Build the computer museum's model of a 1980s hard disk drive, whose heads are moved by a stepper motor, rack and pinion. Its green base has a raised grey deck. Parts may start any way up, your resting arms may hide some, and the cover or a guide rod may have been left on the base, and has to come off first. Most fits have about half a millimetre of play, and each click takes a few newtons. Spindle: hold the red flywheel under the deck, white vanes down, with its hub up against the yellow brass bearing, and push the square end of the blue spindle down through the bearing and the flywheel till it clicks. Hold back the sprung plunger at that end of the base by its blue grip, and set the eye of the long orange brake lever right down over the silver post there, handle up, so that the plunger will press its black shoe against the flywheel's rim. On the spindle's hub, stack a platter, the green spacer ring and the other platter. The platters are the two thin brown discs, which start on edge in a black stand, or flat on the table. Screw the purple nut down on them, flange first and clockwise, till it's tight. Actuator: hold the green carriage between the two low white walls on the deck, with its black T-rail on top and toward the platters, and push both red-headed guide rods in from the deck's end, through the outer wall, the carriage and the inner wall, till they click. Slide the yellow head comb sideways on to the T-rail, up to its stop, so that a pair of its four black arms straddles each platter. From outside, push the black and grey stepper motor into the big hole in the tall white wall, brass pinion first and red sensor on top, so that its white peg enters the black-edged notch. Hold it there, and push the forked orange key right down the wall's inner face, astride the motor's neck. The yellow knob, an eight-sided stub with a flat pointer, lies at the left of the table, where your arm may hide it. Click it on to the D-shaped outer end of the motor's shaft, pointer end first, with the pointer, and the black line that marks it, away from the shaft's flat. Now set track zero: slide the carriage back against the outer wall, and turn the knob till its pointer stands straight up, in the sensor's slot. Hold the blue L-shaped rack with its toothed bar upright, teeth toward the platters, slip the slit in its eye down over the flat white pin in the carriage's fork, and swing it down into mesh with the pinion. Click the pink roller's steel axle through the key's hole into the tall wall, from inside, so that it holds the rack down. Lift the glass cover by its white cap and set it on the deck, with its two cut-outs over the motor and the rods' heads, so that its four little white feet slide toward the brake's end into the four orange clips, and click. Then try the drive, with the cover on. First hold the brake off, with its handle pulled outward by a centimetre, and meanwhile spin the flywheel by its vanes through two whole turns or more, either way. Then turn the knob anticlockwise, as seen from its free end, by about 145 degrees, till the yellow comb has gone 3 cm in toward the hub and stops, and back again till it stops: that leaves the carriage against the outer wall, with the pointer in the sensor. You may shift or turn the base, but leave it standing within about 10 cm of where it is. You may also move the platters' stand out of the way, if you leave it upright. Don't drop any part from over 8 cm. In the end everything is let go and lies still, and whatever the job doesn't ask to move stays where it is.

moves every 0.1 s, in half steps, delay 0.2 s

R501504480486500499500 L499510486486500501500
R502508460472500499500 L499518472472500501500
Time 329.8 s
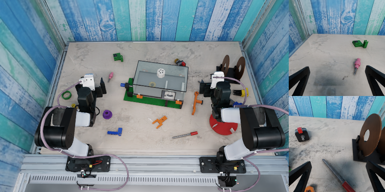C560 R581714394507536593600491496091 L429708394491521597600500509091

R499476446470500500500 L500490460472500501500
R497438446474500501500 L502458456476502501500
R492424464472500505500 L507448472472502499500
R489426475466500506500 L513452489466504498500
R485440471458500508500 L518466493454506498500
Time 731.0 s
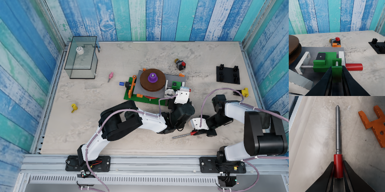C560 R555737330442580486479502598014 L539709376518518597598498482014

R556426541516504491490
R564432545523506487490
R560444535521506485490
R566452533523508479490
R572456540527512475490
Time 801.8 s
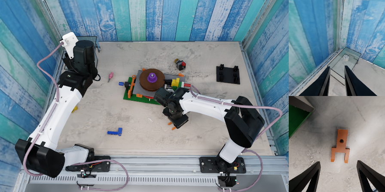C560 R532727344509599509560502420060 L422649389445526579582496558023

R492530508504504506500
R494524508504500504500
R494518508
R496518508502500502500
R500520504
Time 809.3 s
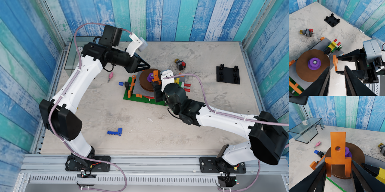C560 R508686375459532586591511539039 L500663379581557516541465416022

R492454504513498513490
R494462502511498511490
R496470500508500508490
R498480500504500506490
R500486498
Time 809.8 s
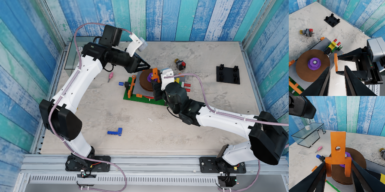C560 R507682376458526587591512541039 L500663379581557516541465416022

R502490500
R502490500
R502490500
R502490500
R502490500
R502492500
hold
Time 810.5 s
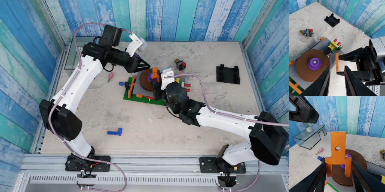C560 R507681376457524587590513541039 L500663379581557516541465416022

hold
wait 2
L514510505500500504500
L524518507498500506500
L532522510496500508500
L521512511
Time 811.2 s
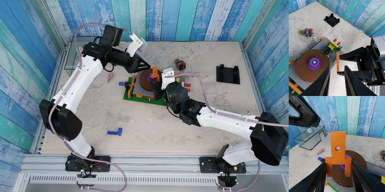C560 R507680376457524587590513541039 L501664379581557515541465416022

L515504513
L511498511504498500500
L515498511506498498500
L517500513
L515502511
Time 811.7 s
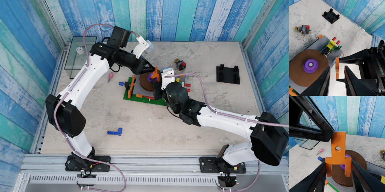C560 R507680376457524587590513541039 L505668379579560513541464416022

L512508509502498500500
L510514505498500502500
L506516502
L504514502
L500508502
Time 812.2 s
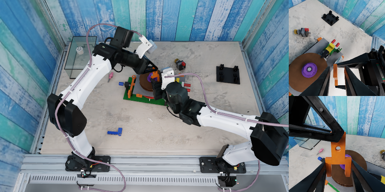C560 R507680376457524587590513541039 L508668380580559513540465416022

L500504502
L498506502
L498506502
L500506502
L500504502
L500504502
L500504500
L500504500
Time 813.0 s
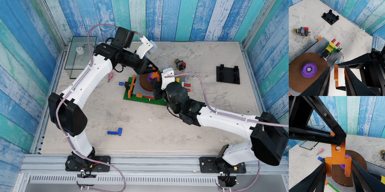C560 R507680376457524587590513541039 L508669380579560513540464416022

L500504500
hold
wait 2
L500500500500500500484
L500500500500500500484
L500500500500500500493
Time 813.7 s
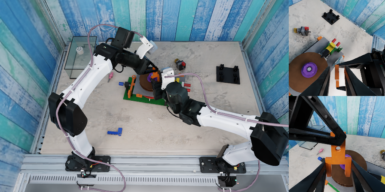C560 R507680376457524587590513541039 L508669380579560513541464416018

hold
hold
hold
L500500500500500500490
hold
L500500500500500500495
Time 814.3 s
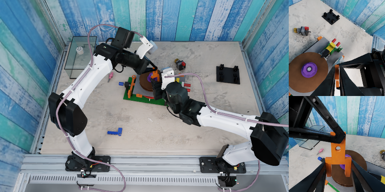C560 R507680376457524587590513541039 L508669380579560513541464416006

L500500500500500500495
L500500500500500500495
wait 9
R500500500500500500516
R500500500500500500516
R500500500500500500515
hold
hold
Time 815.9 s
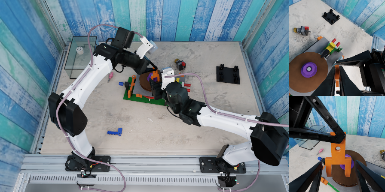C560 R507680376457524587590513541054 L508669380579560513541464416006

hold
R504502496
R509502490500502498500
R515504481498502496500
R524508471496504494500
R527514447494500492500
R528524429493496490500
R537536452491488488500
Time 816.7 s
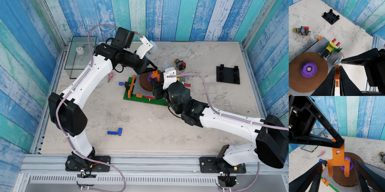C560 R508675373457521588590515541054 L508669380579560513541464416006

R543542486489484485500
R559546517489486485500
R567548523489486483500
R569546518489484485500
R540546502489482485500
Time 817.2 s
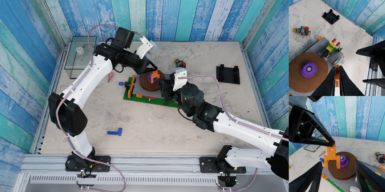C560 R518671370455520587589516543054 L508669380579560513541464416006

R538544500491482486500 L498496492504508500495
R544546500491484486500 L499490482506514500495
R564542505493486486500 L499484474508520502495
R554538503493488488500 L499484472504518502495
R525550521491484484508 L500466466506524500495
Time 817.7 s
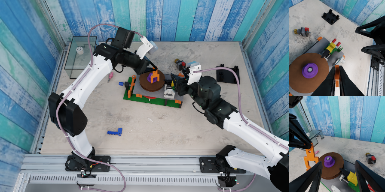C560 R532669375454520586589515544054 L508670380579560513539467414006

R502564542487482477508 L502454462508528496495
R497572566485482473505 L502442456512532495495
R495550554491484480500 L502456458506526494495
R491538552495484484500 L504462458506526494495
R489542556495484484500 L504464460506528494495
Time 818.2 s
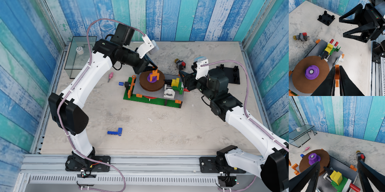C560 R540675384455528585589509544062 L508664378579560509529476407006

R490552576493486484500 L506458460508530494495
R491548562493488486500 L506460464506526494495
R493548556495486488500 L511484473504526494495
R497548558497484488500 L517506481504528492495
R500562570495484488500 L522520491506530492495
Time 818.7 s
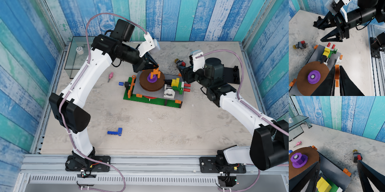C560 R541682396455537582588504547062 L509659375581559504516485402006

R499558554495486490500 L518514491504526492495
R497560550494486492500 L522516495507526490495
R499558550496484494500 L526518497511528489495
R507568564494484492500 L532524504515532487495
R506564548494486494500 L528516501511528487495
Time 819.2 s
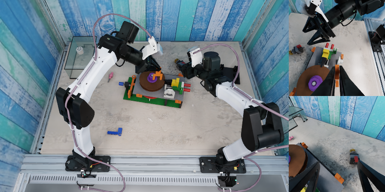C560 R543690406454543578587501550062 L512666376581559496503490401006

R506568542494486494500 L524512501511524485495
R506572542494484496500 L522502499511522485495
R511582553494484496500 L522500499513522483495
R510574541494486496500 L518504497507518486495
R510578535494488496500 L514500493501514488495
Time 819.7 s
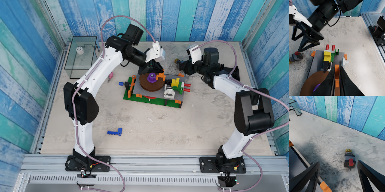C560 R546700417454547575585500553062 L516673379582557491490498401006

R506574534496488498500 L511492489499510490495
R510576539496490498500 L507488486496508492495
R510580533494490500500 L507488486494506492495
R507564520494492500500 L507488486492506494495
R497556516496492500500 L505490488494504494495
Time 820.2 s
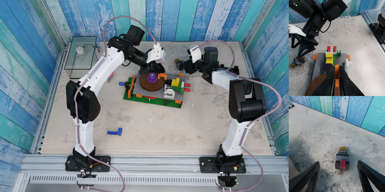C560 R550711425454550573584499554062 L517674380583555489485503401006

R491552512496492500500 L502494492494502496495
R491556510494492502500 L500494494
R492558506492492502500 L500496496
R492558504492492502500
R492554504494494502500
